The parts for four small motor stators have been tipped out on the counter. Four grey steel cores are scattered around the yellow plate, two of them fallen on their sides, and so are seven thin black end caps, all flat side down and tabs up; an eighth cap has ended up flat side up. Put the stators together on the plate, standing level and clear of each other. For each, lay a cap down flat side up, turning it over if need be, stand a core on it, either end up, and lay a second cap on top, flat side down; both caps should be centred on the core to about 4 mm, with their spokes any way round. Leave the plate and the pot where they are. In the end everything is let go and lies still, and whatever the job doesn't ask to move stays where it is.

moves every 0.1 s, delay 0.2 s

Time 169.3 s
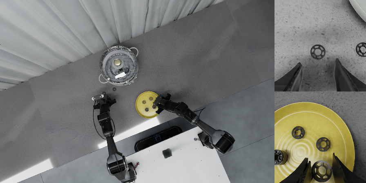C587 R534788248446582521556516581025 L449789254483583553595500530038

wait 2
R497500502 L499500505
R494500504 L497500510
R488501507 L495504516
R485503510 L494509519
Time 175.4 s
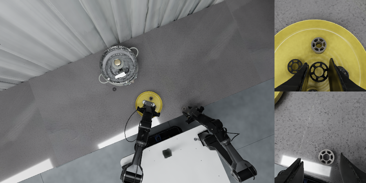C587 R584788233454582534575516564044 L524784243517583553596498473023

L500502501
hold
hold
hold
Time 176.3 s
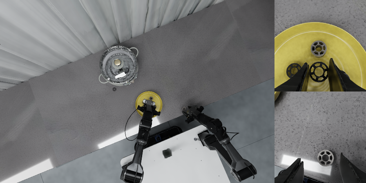C587 R584790233455583533576517563044 L525785245517583554596499472023

R498519505 L505506518
R499515502 L504509513
R500511501 L502511507
R500505500 L500509502
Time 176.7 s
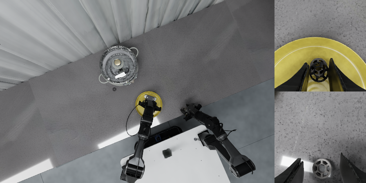C587 R583795236454582534576517563044 L527787252517583554596499472023

R500502499 L500504501
R500501498
R500501498 L500498499
R500501498 L500497499
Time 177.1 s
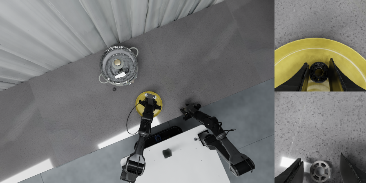C587 R583797237454582534576517563044 L527791253516583553596499472023

R500501498 L500497499
R500501498 L499497498
R500501498 L500497498
R500501498 L500498499
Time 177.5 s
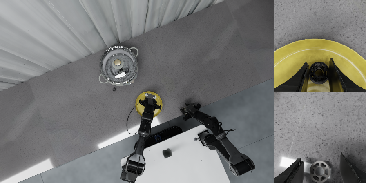C587 R583797237454582534576516563044 L528791253516583553596499472023

R501501498 L500498499
R501500498 L500498499
L500498499
L500498499
L500498499
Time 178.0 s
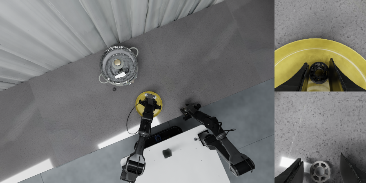C587 R583797237454582534576516563044 L527791253516583553596499472023

hold
hold
hold
hold
hold
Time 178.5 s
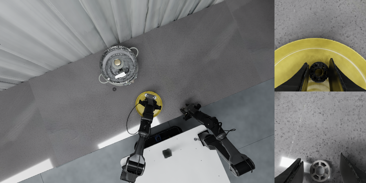C587 R583797237454582534576516563044 L527790253516583553596499472023

R500502500 L500500500501500500516
R500504500499500499500 L500500500501500500516
R500504500499500499460 L500500501501500500514
R500505499499500499460
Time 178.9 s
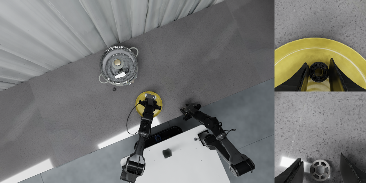C587 R583797237454582534576516563044 L528790253516583553596499472030

R500503500499500499470 L499487500502500500500
R499502501500500499476 L499474500504500499500
R499501501500500500476 L491469502503500499500
R499500501501499500476 L482469504
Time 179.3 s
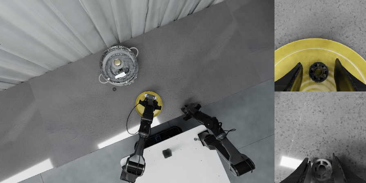C587 R583797236454582534576517563025 L528789253517582554596499472038

R500489502503499501490 L464479508499501500500
R499478502506499502490 L448487512498502500500
R495468504505499502490 L432495515499503499500
R491461509505499501490 L424500517500504498500
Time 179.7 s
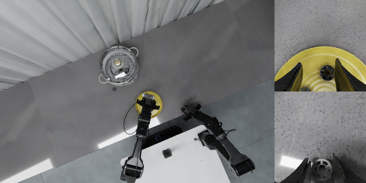C587 R583796236453582534575516564025 L521780255517581556596500471038

R476454517504497500490 L419508516502504497500
R464451522504494500490 L417512514503504497500
R444451524504491501490 L420514510505503496500
R431454525504489502490 L423515508507503496500
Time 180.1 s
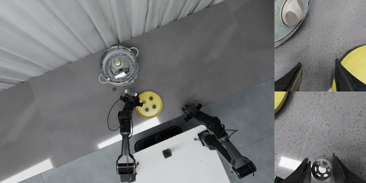C587 R580786238453581534573514567025 L495779260519579558595500468038

R418462520503488503490 L436516504507502496500
R412469516503487504490 L447516503506502496500
R410483507502488504490 L467515502504501496500
R412493502502488504490 L481514501503500495500
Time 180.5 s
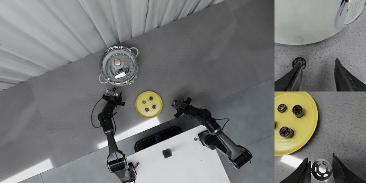C587 R558775244449582527563514576025 L469784262520575563594503466038

R424503497501490503490 L493507501502500495500
R435507496501492503490 L500504500501500494500
R454504497502495503490 L503503500500500494500
R468499499504497504490 L504503500499500494500
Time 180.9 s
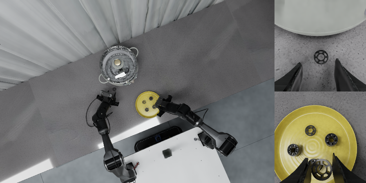C587 R532780243448584516553516583025 L462787262520573566594505466038

R480489502505499506490 L504503499499500494500
R486480505506500507490 L504503499499500494500
R489475506506500508490 L504501499499500495500
R490473506506500508490 L504501499499501496500
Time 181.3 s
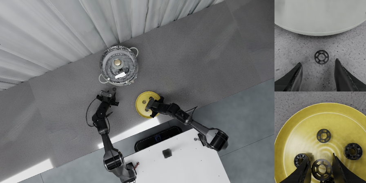C587 R525788241451586511550517585025 L461788262521572566594504466038

R490474506506500508490 L503500499
R490473506506501508490 L502500499
R492477505506501507490
R495482503504500505490 L500497501
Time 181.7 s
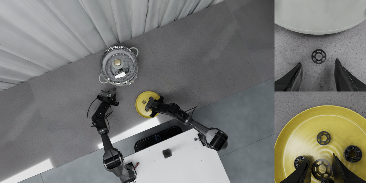C587 R524787242450586512549517585025 L462789262524572565594499466038

R497489501502500503490 L500498501
R499495500
hold
hold
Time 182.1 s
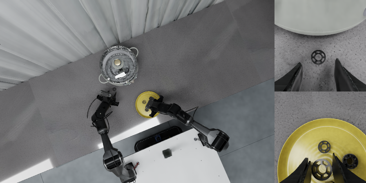C587 R522782243446582516549516586025 L462788262524572565594499466038

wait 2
R496501502 L502500505
R491501504 L504501509
R484505507 L507506515
R480513509 L508511518
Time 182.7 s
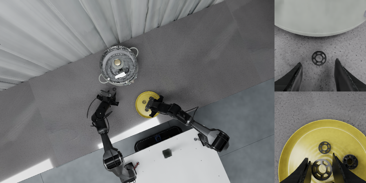C587 R521781243445582516549516586025 L462788263524572566594500466038

R483525509 L509517515
R486531507 L507521510
R492531505 L503516505
R495528503 L500511504
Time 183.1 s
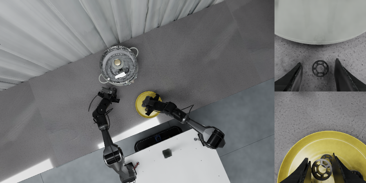C587 R516784246445582516549516586025 L464792267525572565594498466038

R498521501 L501505502
R500517500 L502503501
R501512499 L502502501
R501508499 L502502501
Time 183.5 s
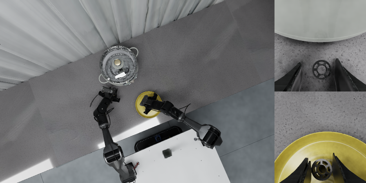C587 R514791247445582516549516586025 L464795268524572565594499466038

R502507499 L502501501
R502507499 L502501501
R502507499 L502501500
R502507499
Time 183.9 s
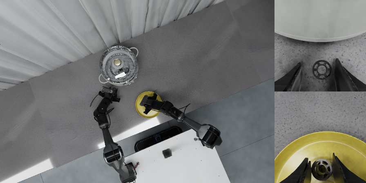C587 R514792247444581516549516586025 L464796269524572565594499466038

R502505499
R501503499
hold
hold
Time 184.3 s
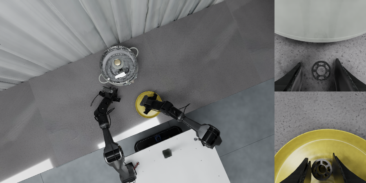C587 R514793247445582516549516586025 L464796269524572565594499467038

hold
R500501500500500500514 L501503499
R500500500500500500513 L500507499
R500500500501500500511 L500508499499500500461
L500509499498500500461
R501488500501500502511 L499507500498500500475
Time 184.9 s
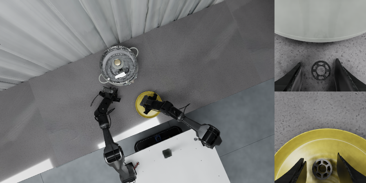C587 R514794247445582516549516586036 L464796269524572566594500467032

R501475500502500503511 L499505500499500500477
R509466503502501503516 L499503500499500500477
R515462506502502502511 L499501500499500500477
R532462514502506502517 L499484499502500501490
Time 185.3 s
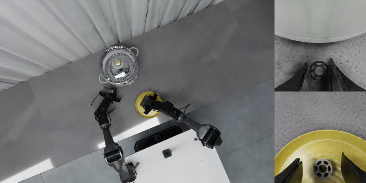C587 R514791246444581517549516586049 L464796269524571566594500466023

R546465521501509502512 L500466500504500502490
R565471525501513502516 L506460497503499502490
R577477524500515502511 L512459494501498501490
R585486519500517502516 L527466489498496501490
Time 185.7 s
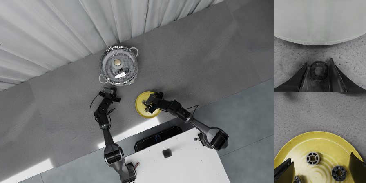C587 R524779251443579522554516583070 L464792268523571567594501467023

R588491515500518503511 L539473484496494501490
R586501507500518502517 L552480476496492500490
R582507504501518502512 L558485471497490500490
R569512500500516502506 L559490467500490500490
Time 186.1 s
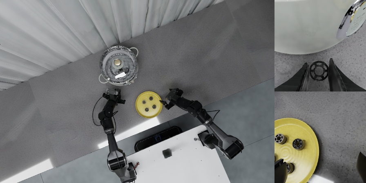C587 R552774256446577533568517571090 L475782264520573565595501469023

R557515498500515502500 L559494464502491501490
R538514498499511501500 L554500463504493500490
R526513499499508501500 L550505464505495500490
R513510501498504500500 L539510470506497499490
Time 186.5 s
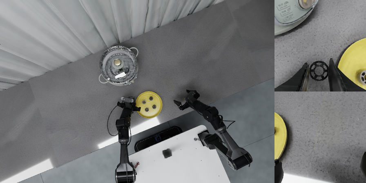C587 R574775255451575544579518559099 L497779250516575564597500477023

R506508502498502500500 L531512476506498499490
R502507502 L519512488505499500490
R501507502497501500500 L510511497505500501490
R501508502497501500500 L503507504504500502490
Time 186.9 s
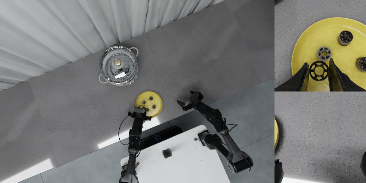C587 R579776255452574547581518555099 L512782237516574565598497479023

R500508502497501500500 L500503508504500503490
R500507502 L498500509504500502490
R500507502 L497499510504500503490
R500505501 L497500510504500503490
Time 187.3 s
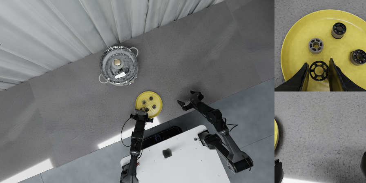C587 R579776255452574547582518555099 L514785235516574565598496480023

R500503500 L497500510504500502490
L498500509503501502490
L499502506
L499503504
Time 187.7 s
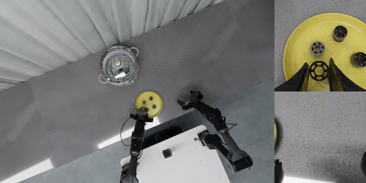C587 R579778255452575546582519554099 L513784236515572567598498480023

L499500503
L500499503
L500498502
hold
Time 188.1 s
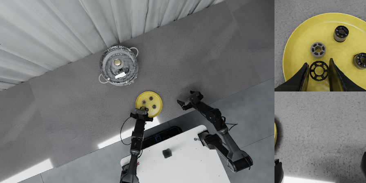C587 R579778255452575546582519554099 L514785237515572567598500479023

hold
hold
hold
L500500503
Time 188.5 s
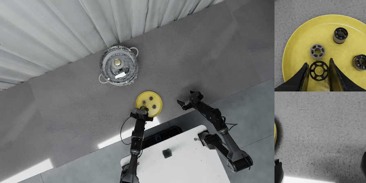C587 R579778255452575546582519554099 L514784237515572568598499478023

L501500506
L502501512
L502502517
L502506518
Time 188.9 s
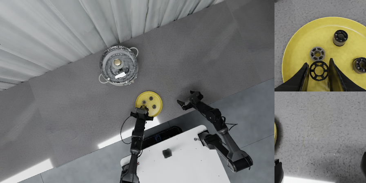C587 R579778255452575546582519554099 L514784239516571568598499478023

L502509518
L501513512
L500513507
L499509502
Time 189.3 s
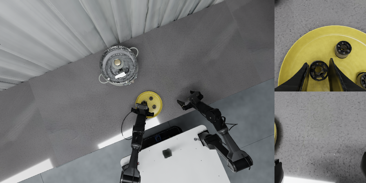C587 R579778255452575546582519554099 L515786245515572568598499478023

L499504501
hold
hold
L499501498
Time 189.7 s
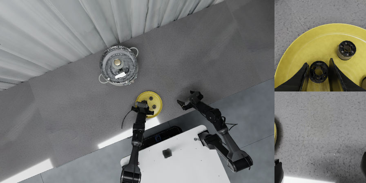C587 R579778255452575546582519554099 L516790246516572567598499478023

L499501498
L499501498
L499501498
hold
hold
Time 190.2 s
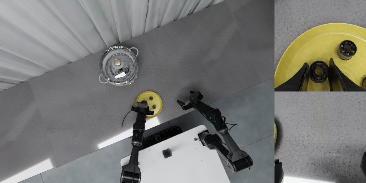C587 R579778255452575546582519554099 L515790246515572567598499478023

L499498500
L500498500
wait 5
L500499500501499500516
L500499500501499500516
L500500500501500500514
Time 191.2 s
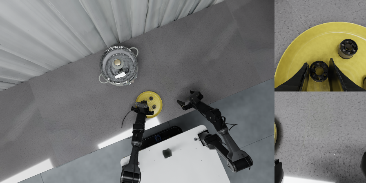C587 R579778255452575546582519554099 L515790246515572567598499479024

hold
hold
hold
hold
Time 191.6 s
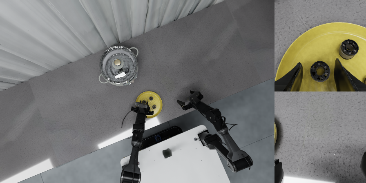C587 R579778255452575546582519554099 L515790246515572568598500479038

L500488500501500499515
L500477499503500499515
L500469496503500499524
L500466493501500500517
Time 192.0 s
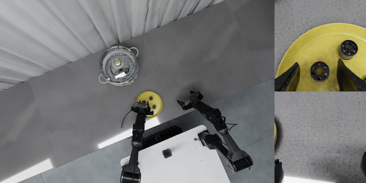C587 R579778255452575546582519554099 L515789246515571569598500479048

L501468479498501501524
L501471467496502502516
L502480452494503502524
L504492441492504502516
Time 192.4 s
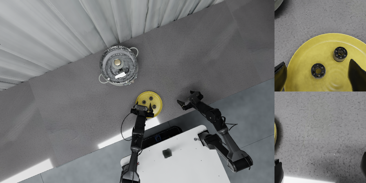C587 R579778255452575546582519554099 L514777242515569571598500479079

L504504443491504502509
L503511450491504502500
L502514465493503502500
L501515476494503502500
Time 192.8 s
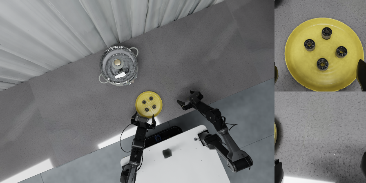C587 R579778255452575546582519554099 L516771225518572567597499475098

L501513487495502502500
L501512494495501502500
L501511497495501502500
L501512498495501502500
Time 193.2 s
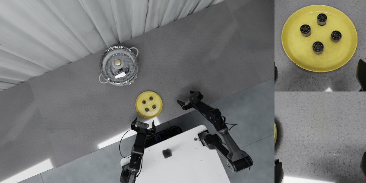C587 R579778255452575546582519554099 L516772218519573565596499473098

L501511498496501502500
L501511499496501502500
L500510499496500502500
L500509500497500501500
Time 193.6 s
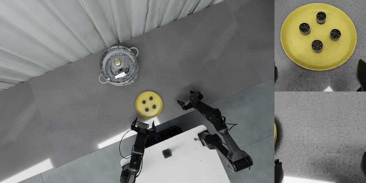C587 R579778255452575546582519554099 L516772217519574564596499473098

L500506500
L500502501
hold
hold
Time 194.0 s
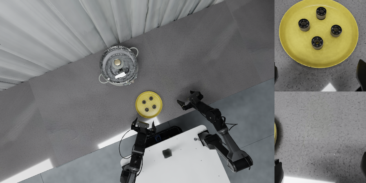C587 R579778255452575546582519554099 L516774217518576562596500472098

hold
hold
hold
hold
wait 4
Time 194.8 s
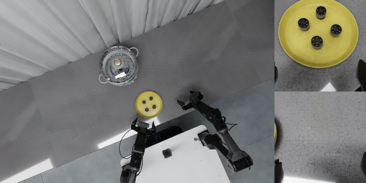C587 R579778255452575546582519554099 L516775217518576562596499472098

hold
hold
hold
hold
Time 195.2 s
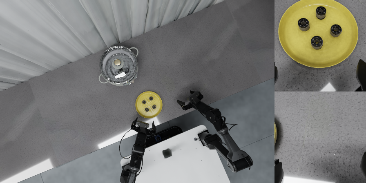C587 R579778255452575546582519554099 L516775217518576562596499472098

done
